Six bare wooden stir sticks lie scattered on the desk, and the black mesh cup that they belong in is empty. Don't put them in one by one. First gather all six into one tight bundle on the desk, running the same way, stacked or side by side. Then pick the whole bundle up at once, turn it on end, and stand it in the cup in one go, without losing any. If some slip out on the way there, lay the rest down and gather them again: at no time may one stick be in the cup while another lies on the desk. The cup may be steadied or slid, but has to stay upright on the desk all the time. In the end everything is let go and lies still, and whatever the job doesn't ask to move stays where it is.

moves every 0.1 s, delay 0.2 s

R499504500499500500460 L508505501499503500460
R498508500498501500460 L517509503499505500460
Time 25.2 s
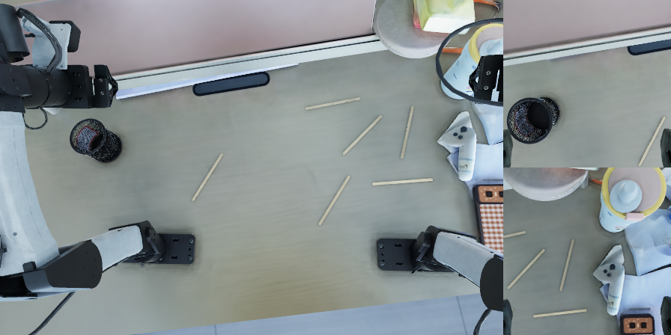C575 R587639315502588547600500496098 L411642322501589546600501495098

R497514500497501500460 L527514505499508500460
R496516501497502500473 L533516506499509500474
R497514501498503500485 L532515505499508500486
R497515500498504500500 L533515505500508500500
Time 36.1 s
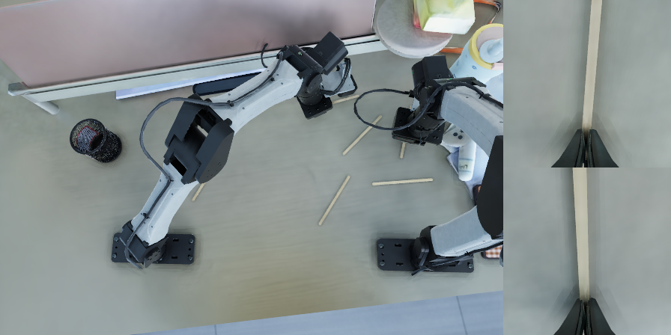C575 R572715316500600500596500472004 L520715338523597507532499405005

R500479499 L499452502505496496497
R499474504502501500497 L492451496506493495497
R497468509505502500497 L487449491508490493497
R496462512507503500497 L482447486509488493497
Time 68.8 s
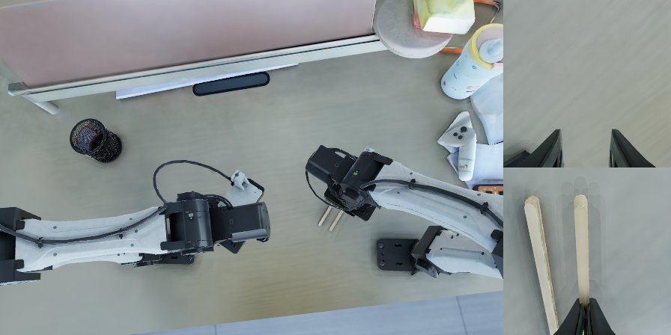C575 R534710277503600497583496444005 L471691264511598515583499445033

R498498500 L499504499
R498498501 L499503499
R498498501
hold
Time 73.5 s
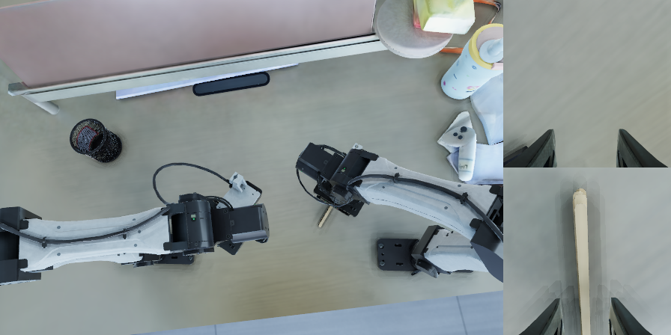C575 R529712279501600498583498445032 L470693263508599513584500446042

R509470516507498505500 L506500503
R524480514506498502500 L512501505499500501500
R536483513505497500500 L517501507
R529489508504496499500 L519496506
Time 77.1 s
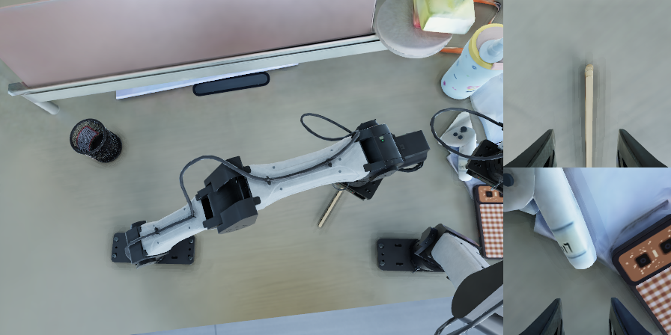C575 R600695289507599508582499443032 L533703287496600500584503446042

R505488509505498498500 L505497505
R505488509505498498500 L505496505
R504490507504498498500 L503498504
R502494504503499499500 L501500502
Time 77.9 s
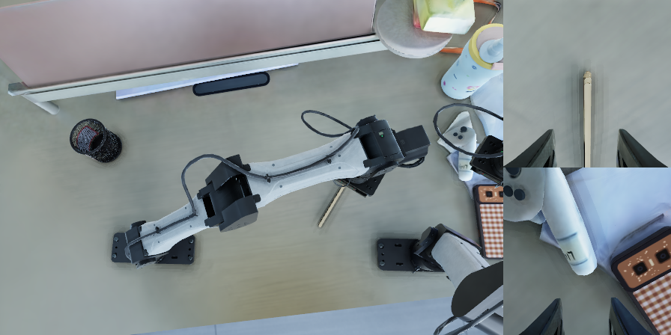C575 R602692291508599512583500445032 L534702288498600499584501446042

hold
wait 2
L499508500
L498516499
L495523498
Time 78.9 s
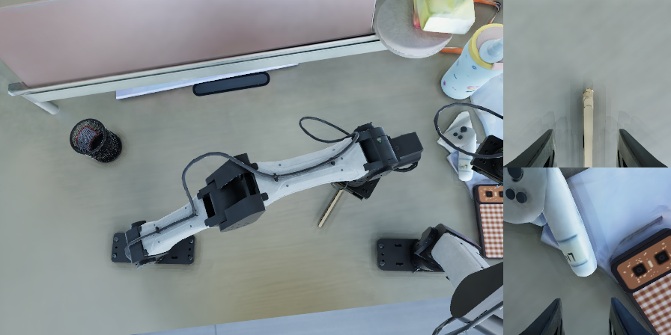C575 R602692291509599513583500445032 L533712288496600499584502446042

L497498499
L498498500
L498500500
L498503499
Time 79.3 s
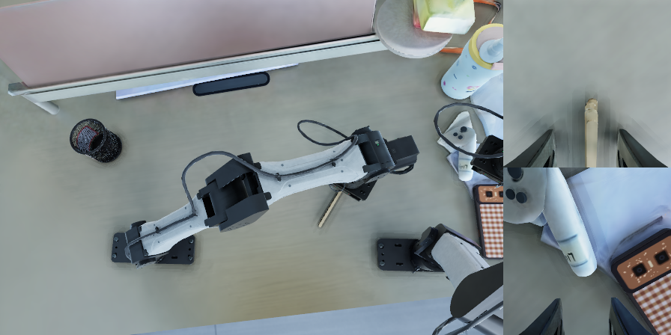C575 R602692291509599513583500445032 L533715288496600499584503446042

L497506499
L496506499
L495506499
L495506499
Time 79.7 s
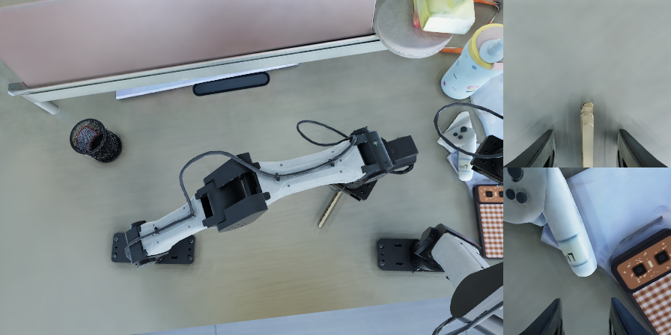C575 R602692291509599513583500445032 L534715288499600499584501446042

L495506499
L495506499
L495506499
L495506499
L495506499
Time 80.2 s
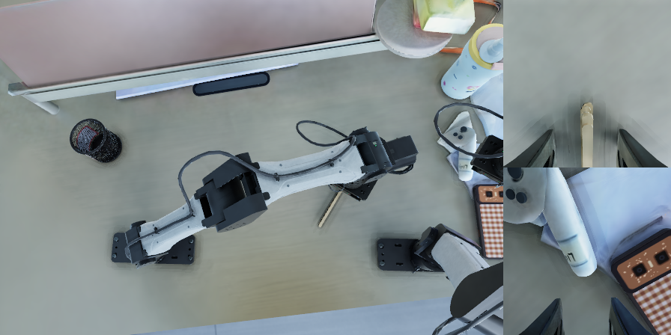C575 R602692291509599513583500445032 L534715288499600499584501446042

L495506499
L495506499
L495506499
L495506498
L495505498
L495505499
L495506498499500502460
L495506499499500502460
L494506499500500502483
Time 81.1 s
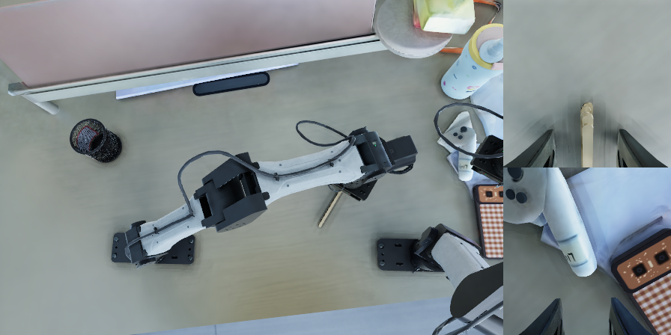C575 R602692291509599513583500445032 L534715288499600499584500446029

L494506499
L494506499
L495505499
L495496499
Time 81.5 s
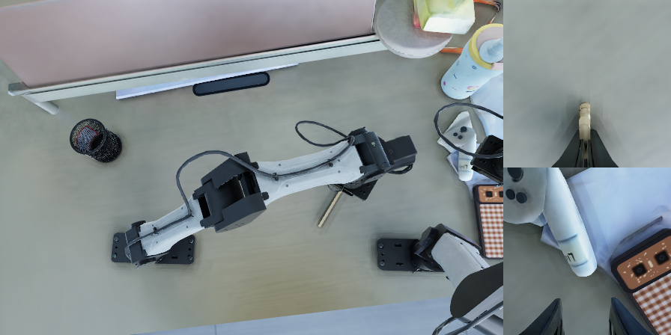C575 R602692291509599513583500445032 L534715288500600499584499446005

L495486499
L491468501501499501497
L491450505503499498497
L485446512507498493497
L480442517510497488497
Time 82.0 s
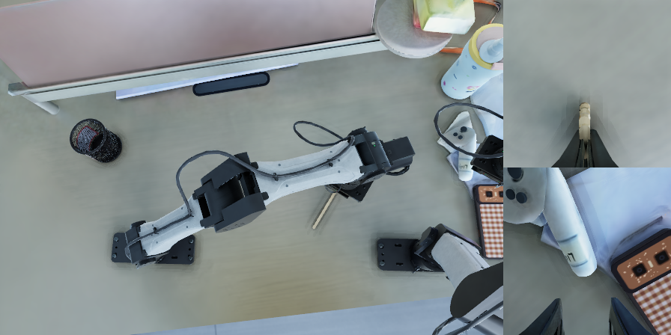C575 R602692291509599513583500445032 L529715286493600497584504446005

L471445519512496487497
L477458515510497491497
L474468514510497494497
L471473514511497494497
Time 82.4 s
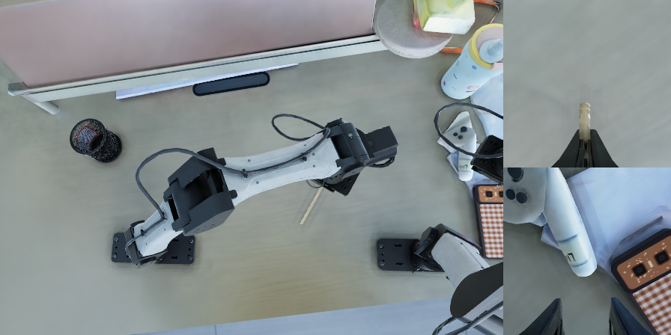C575 R602692291509599513583500445032 L521704290499600502586502449005

L463469516512496493497
L474467516511497493497
L474465516511497492497
L471470516511497493497
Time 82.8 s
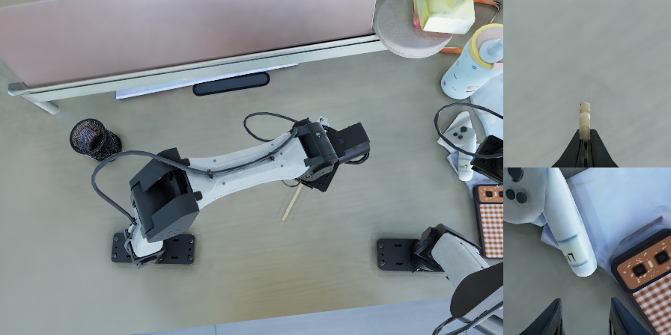C575 R602692291509599513583500445032 L510700292502600509588502452005

L462470516512497494497
L473471515511498494497
L473470515512498494497
L471472515512497494497
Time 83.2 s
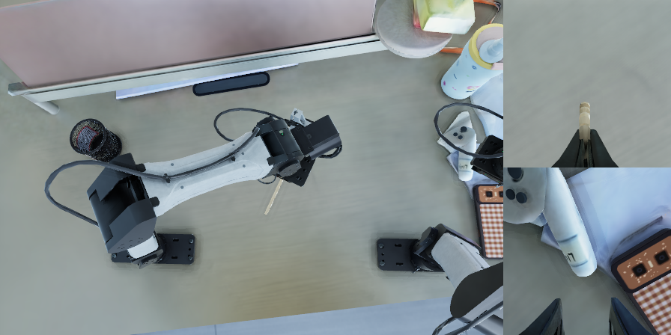C575 R602692291509599513583500445032 L499695296506598516590502456005

L463471517512496494497
L473472515511497494497
L472473514512498495497
L469475514512498495497
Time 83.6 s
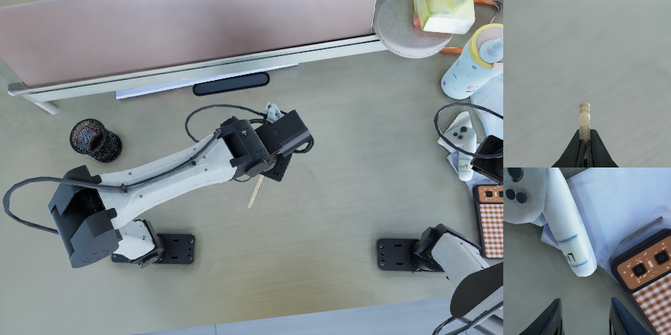C575 R602692291509599513583500445032 L489691299510597524591501459005

L461473516513497495497
L472474514511498496497
L472474513511498496497
L468477513511498497497
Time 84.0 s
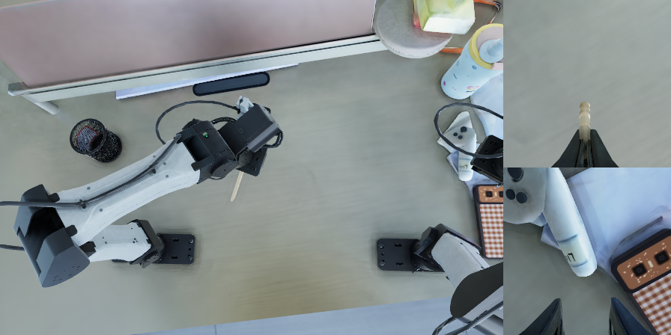C575 R602692291509599513583500445032 L478686303513594532593500463005

L461475515513497496497
L472476513512499496497
L471476512512499497497
L468478512511499498497
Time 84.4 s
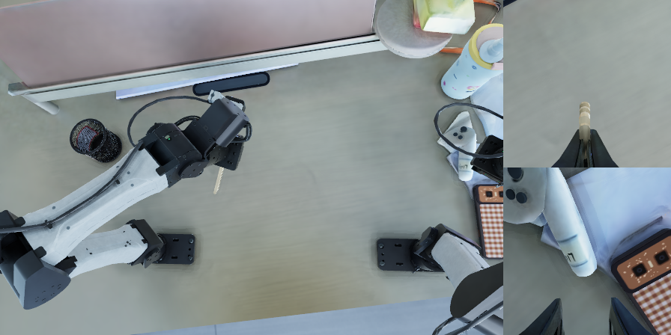C575 R602692291509599513583500445032 L466681307515590541594499467005

L461475513512498497497
L473477509510499497497
L474479508510501497497
L471480509510500497497
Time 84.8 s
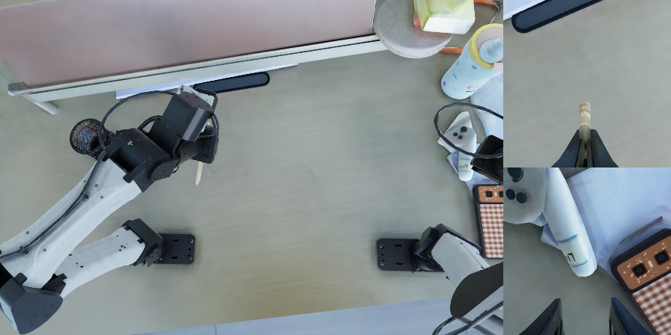C575 R602692291509599513583500445032 L456678311514586549596500472005

L464478510511500497497
L476479507510502497497
L478480506510503498497
L474480507510502498497
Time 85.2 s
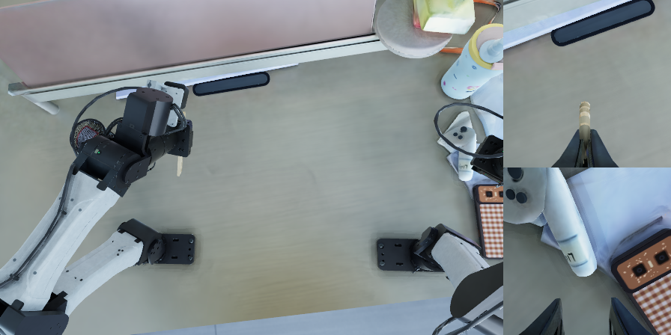C575 R602692291509599513583500445032 L444674315513581557597501477005

L467477509511501497497
L478479506510503498497
L480480506510504498497
L477479507511503498497
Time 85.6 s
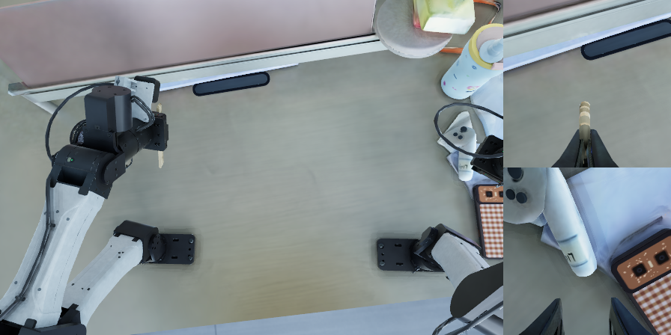C575 R602692291509599513583500445032 L433670318512576564598500482005

L470476509512502498497
L481479505510504498497
L482478506511505499497
L478476508513504499497
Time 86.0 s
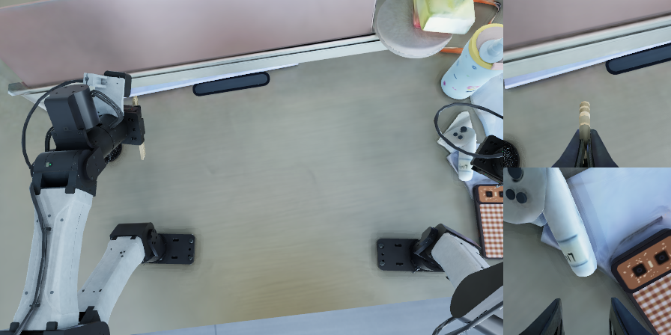C575 R602692291509599513583500445032 L421667321510571570599499486005

L471474510514502499497
L482479507510504499497
L482480505512504499497
L475477505516502499497
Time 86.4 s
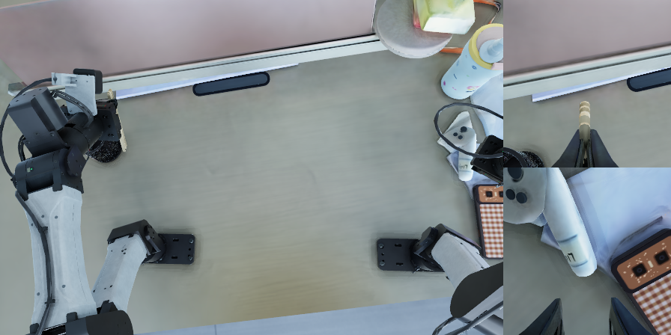C575 R602692291509599513583500445032 L410663324508564577599499490005

L468477504518500499497
L485485501512503499497
L486490497513503498497
L481490494517502499497
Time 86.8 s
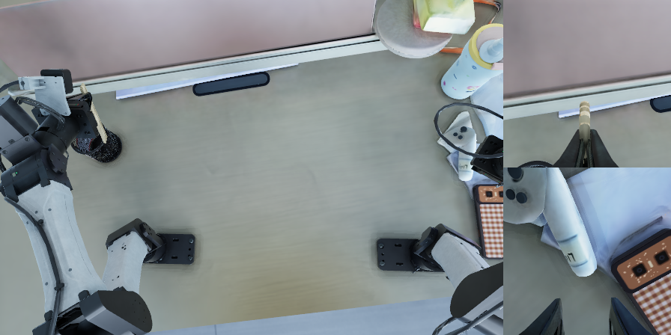C575 R602692291509599513583500445032 L398659326505553585600499495005

L481491492516500499497
L489490492515502499497
L492488493515502500497
L493488493513502500497
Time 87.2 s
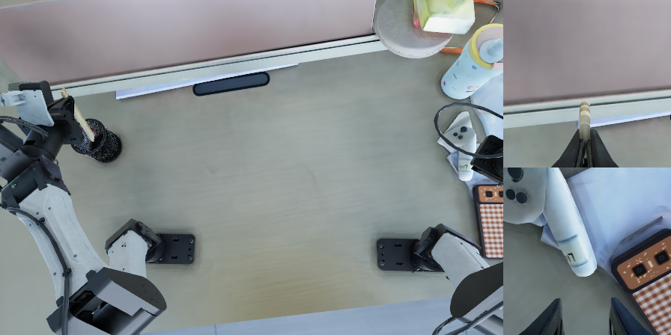C575 R602692291509599513583500445032 L388660325501541591600499499005

L496490494511502498497
L499489495509502498497
L500491496508502498497
L499491497507501498497
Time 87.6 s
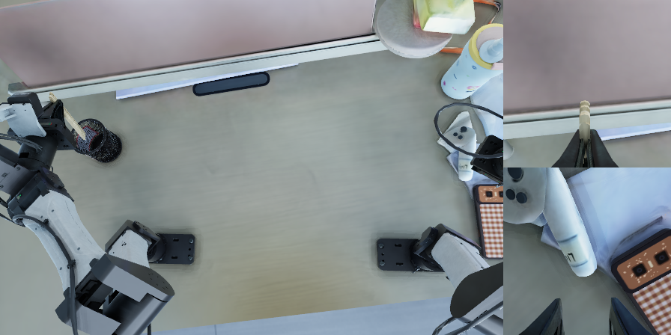C575 R602692291509599513583500445032 L383659323499530596600501501005

L498492497507501498497
L498493497506501498497
L498494497506501498497
L500493498504501498497
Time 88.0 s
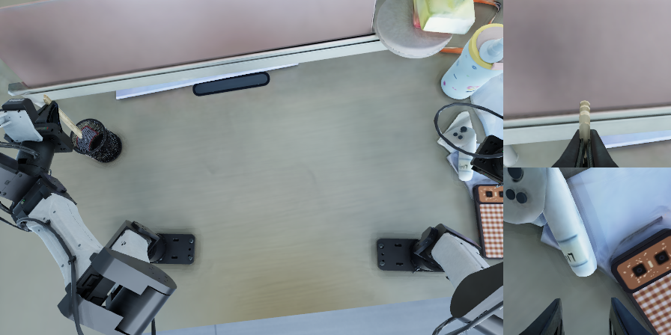C575 R602692291509599513583500445032 L381659322497523597600501503005

L502493499503501498497
L503492499502502499497
L503492499
L503492500
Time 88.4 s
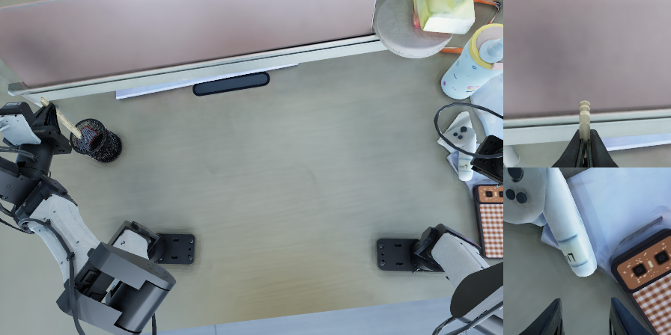C575 R602692291509599513583500445032 L380659321497521598600499503005

L504492500
L503492500
L502492500
L502493500
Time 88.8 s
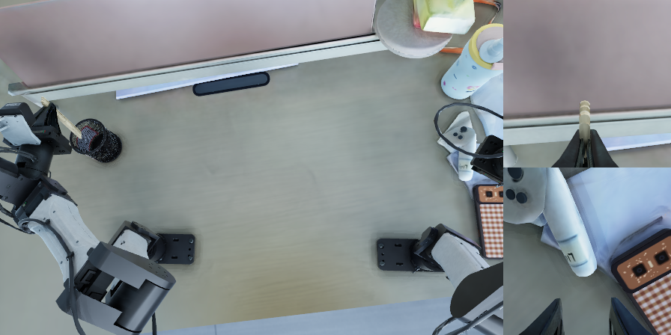C575 R602692291509599513583500445032 L380659321498520598600498502005

L501493500
L500494500
L499496500
L499496501
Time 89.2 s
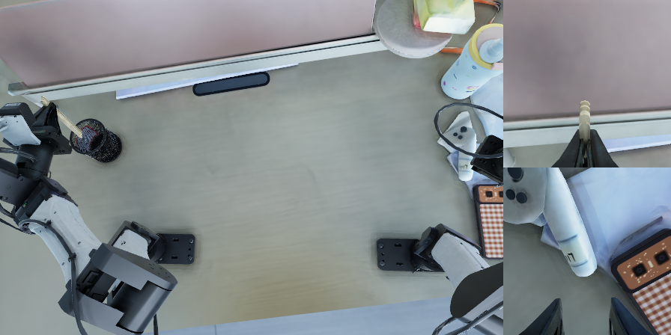C575 R602692291509599513583500445032 L381658321499520598600498502005

L499496501
L499496501
L499498500
hold
